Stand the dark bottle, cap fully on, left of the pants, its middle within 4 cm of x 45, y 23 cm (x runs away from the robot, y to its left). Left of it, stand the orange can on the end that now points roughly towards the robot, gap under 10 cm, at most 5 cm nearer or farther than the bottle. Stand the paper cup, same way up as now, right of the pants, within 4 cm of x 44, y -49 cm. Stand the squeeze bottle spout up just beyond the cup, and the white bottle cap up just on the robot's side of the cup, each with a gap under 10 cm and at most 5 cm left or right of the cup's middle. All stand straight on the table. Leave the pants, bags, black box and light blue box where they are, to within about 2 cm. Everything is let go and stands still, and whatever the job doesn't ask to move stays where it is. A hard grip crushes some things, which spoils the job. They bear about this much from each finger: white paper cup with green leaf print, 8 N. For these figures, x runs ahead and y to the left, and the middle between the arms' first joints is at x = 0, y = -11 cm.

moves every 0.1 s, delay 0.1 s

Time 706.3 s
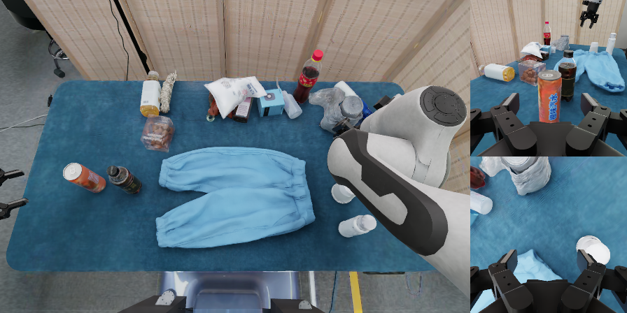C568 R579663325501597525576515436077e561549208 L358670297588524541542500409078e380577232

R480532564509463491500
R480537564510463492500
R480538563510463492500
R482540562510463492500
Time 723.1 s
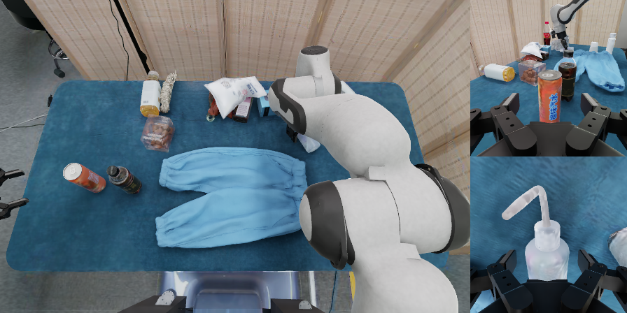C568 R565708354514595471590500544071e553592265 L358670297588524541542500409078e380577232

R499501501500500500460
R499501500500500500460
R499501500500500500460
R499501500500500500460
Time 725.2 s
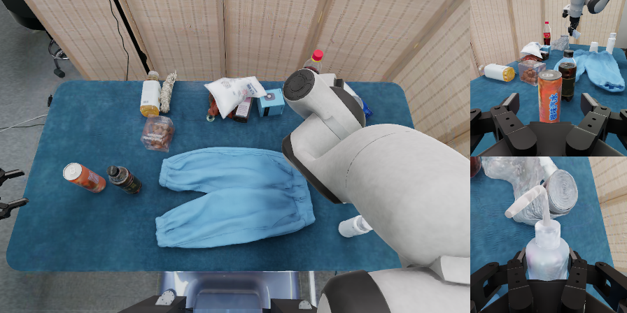C568 R580673346556580520581451469047e546560235 L358670297588524541542500409078e380577232

R519495486532522491490
R519498488532522491490
R518501491532522491490
R519502493531523490490
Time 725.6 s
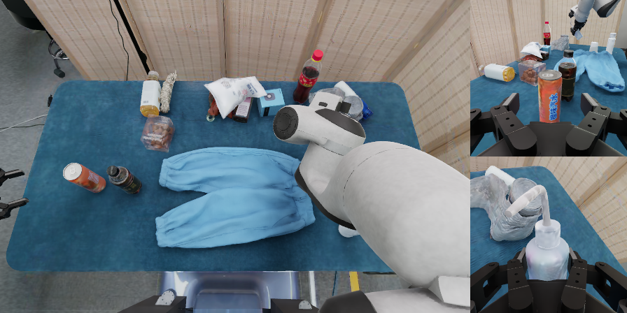C568 R585673340569566531567458439047e543558232 L358670297588524541542500409078e380577232

R520506496531525489490
R520508499530525487490
R519513502530526487490
R518517505529526486490
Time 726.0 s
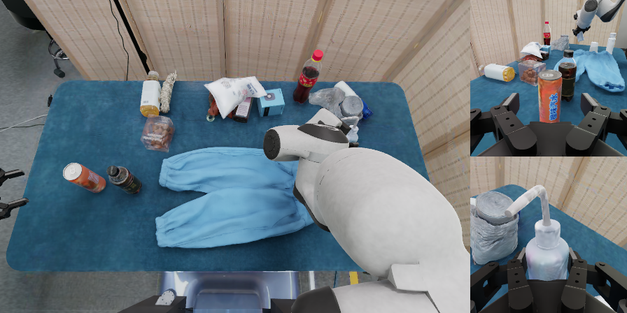C568 R589676334581551528546475415047e538561234 L358670297588524541542500409078e380577232

R517522509527524487490
R515528510524523488490
R510532511517517491490
R507533512512511493490
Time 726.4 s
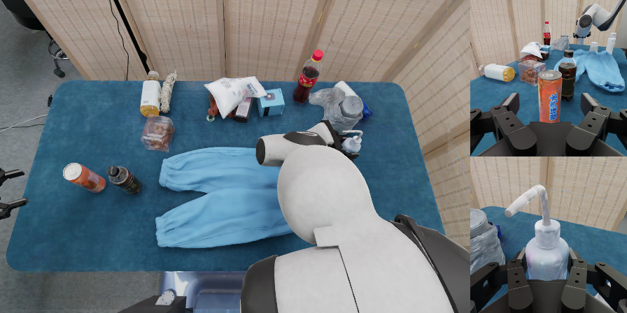C568 R594683332591537519524493403047e528570242 L358670297588524541542500409078e380577232

R505530513507507496490
R505525512505505497490
R504520512504505499490
R503517512504504499490
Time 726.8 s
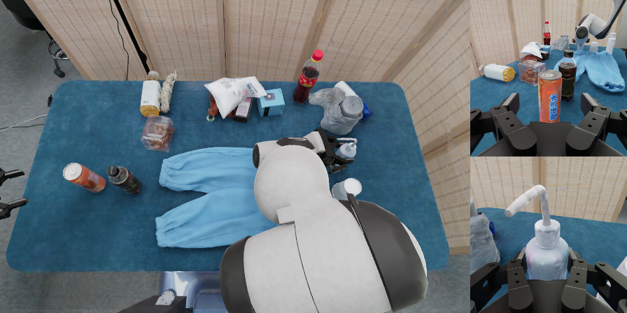C568 R595693332593532517519496402047e523580248 L358670297588524541542500409078e380577232

R502514512504504500490
R501513512504503500490
R501509511504503500490
R501507511504503500490
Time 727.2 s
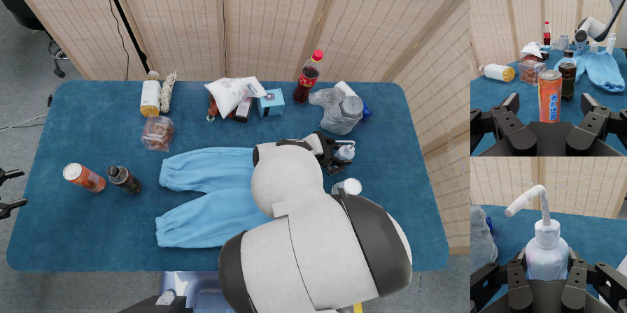C568 R596697332593532516518496402047e522583251 L358670297588524541542500409078e380577232

R501504511504503500490
R501504511504503500490
R501504511504503500490
R501504511504503500490
R501504510503502500490
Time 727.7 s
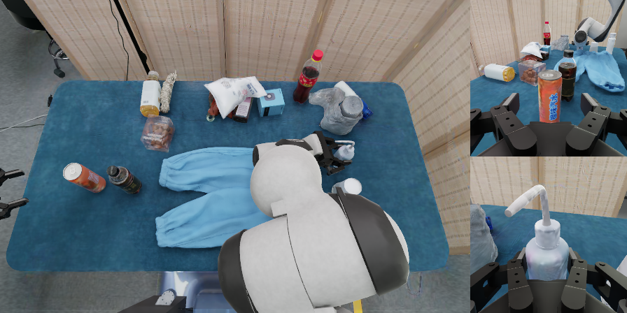C568 R596697332594532516518497402047e522583251 L358670297588524541542500409078e380577232

R501504509503502500490
R501504507503502500490
R501504507502502500490
R501504507
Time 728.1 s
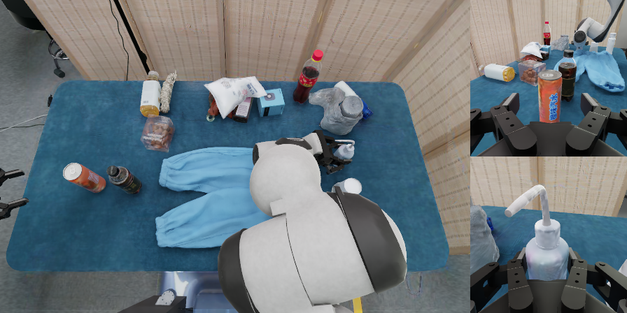C568 R596697333594531515517498401047e522584251 L358670297588524541542500409078e380577232

R500504506
R500504504
R500504502
R499504501
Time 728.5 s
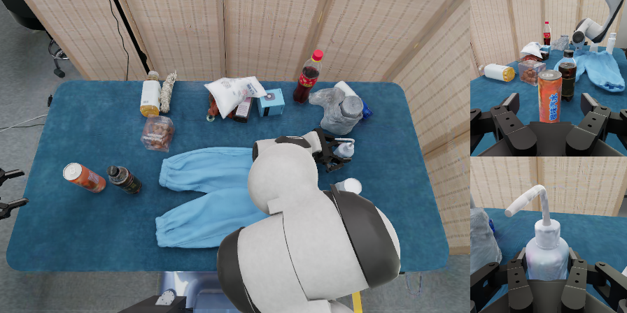C568 R596697335594530515516500401047e522586252 L358670297588524541542500409078e380577232

R499504500
R499504500
R499502500500500501526
R499501500500500501526
R499501500500500501526
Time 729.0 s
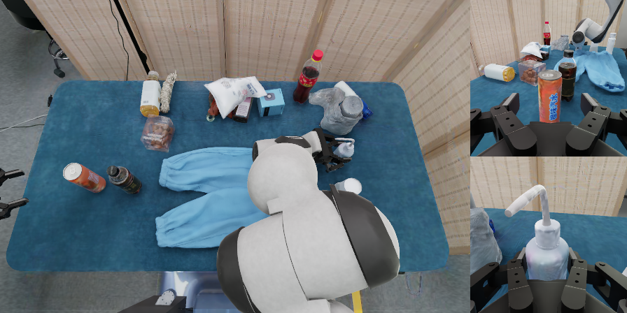C568 R596697335594531515516500401050e521586252 L358670297588524541542500409078e380577232

R500500500500500501520
R488494497500500500508
R475488495
R456479492
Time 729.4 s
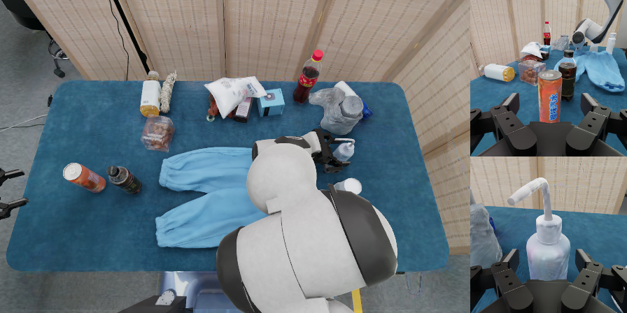C568 R595699335594531515516500401073e521586252 L358670297588524541542500409078e380577232

R440469489
R434460486
R435454484
R448453485
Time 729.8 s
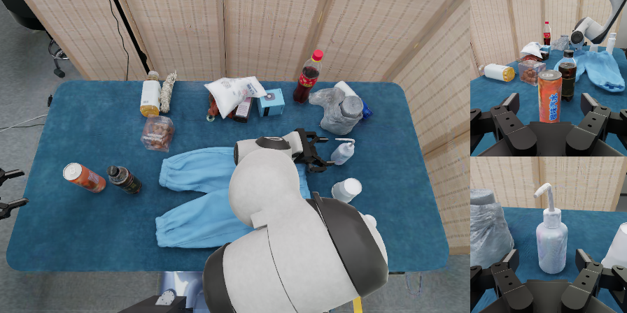C568 R579694334594530516516502401073e517584248 L358670297588524541542500409078e380577232

R460454485497500501500
R479466487497501501500
R492477487496501501500
R501486488496501501500
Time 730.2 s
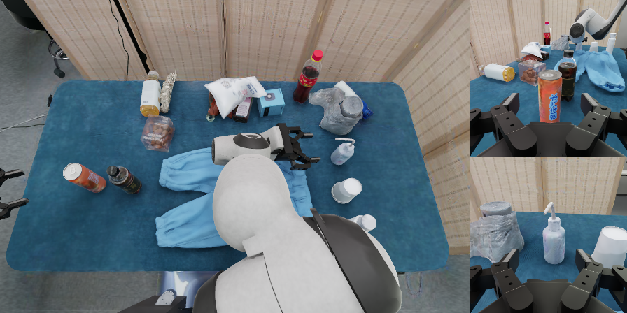C568 R566684333594530517516503401073e516578241 L358670297588524541542500409078e380577232

R504491488496501500500
R504492488496501500500
R503492488496501500500
R502492490497500501500
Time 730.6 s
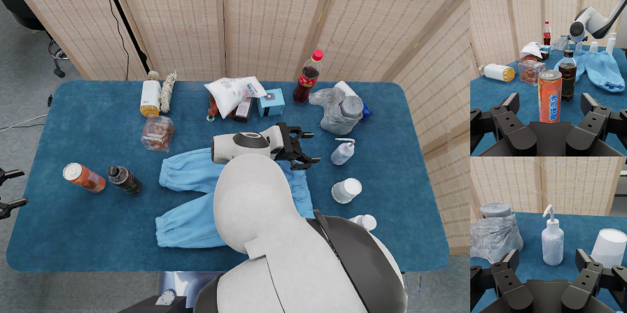C568 R566683332594530516516502401073e516577241 L358670297588524541542500409078e380577232

R500492492
R499494495
R499496497
hold
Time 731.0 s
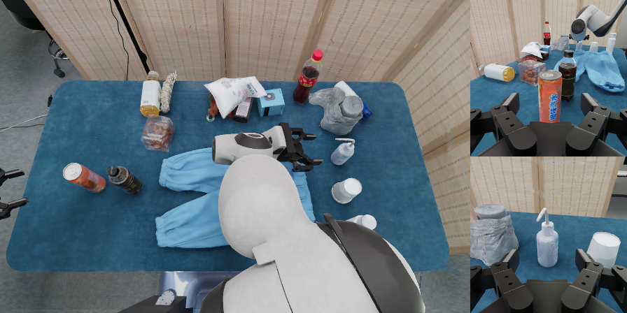C568 R567681330594532514515500401073e518574239 L358670297588524541542500409078e380577232

hold
R500502503
R500501504
R500501504
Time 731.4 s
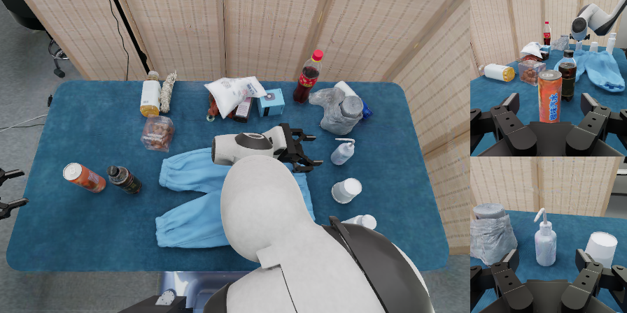C568 R566681329593533514515499401073e519573239 L358670297588524541542500409078e380577232

R500501504
R500501504
R500501504
R500501504
R500500504
R500500504
R500499504
R500499503
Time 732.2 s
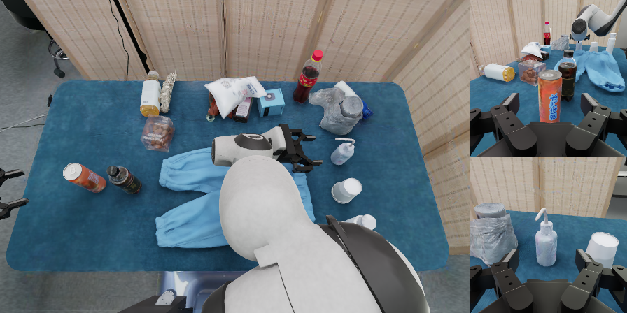C568 R567682329594532515516499401073e518574239 L358670297588524541542500409078e380577232

R500499502
hold
hold
hold
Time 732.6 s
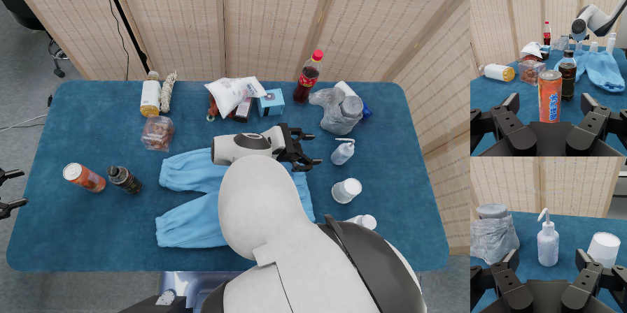C568 R566681330594532515516500401073e518574239 L358670297588524541542500409078e380577232

hold
hold
hold
hold
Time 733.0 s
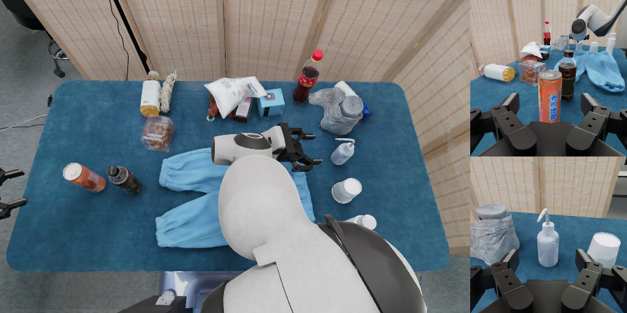C568 R566681330594531515516500401073e518574239 L358670297588524541542500409078e380577232

hold
hold
hold
hold
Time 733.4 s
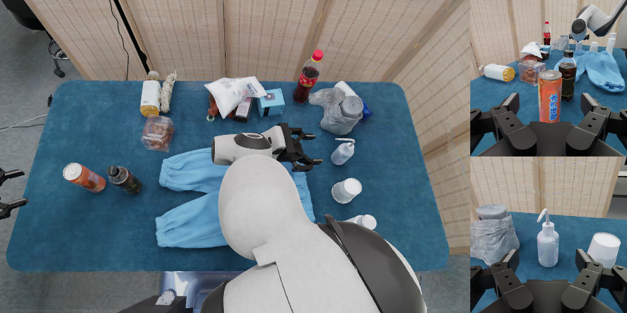C568 R566681330594531515516500401073e518574239 L358670297588524541542500409078e380577232

hold
hold
hold
hold
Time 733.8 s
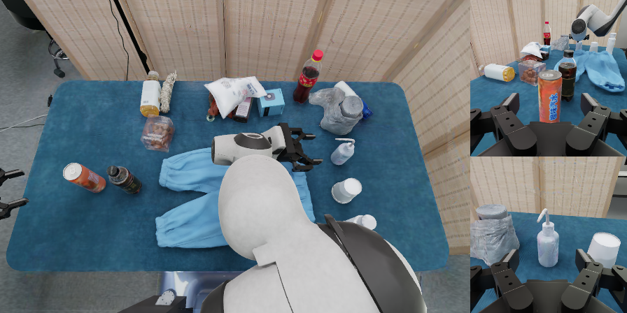C568 R566681330594531515516500401073e518574239 L358670297588524541542500409078e380577232

done
